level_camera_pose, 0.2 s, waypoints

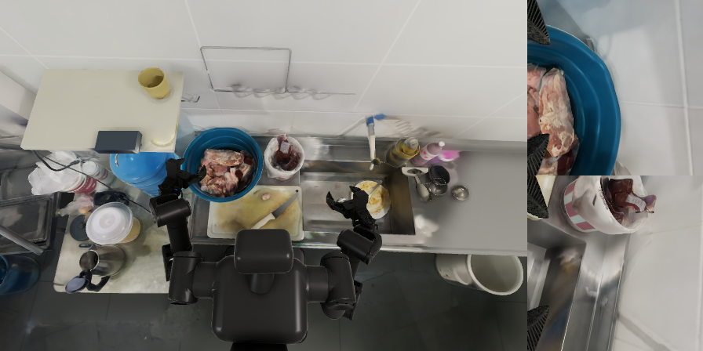R 319 1137 297, -22 57 79, 97 2 26, 95. L -324 1131 425, 27 56 78, 95 -1 -32, 95. Camera 1626, -1 96 30, 100 1 0
R580784324478557579597502526095 L419783356527556578595499468095

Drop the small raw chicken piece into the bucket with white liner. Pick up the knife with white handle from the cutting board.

R578785324475558578595500530060 L420783353528557578594499466060
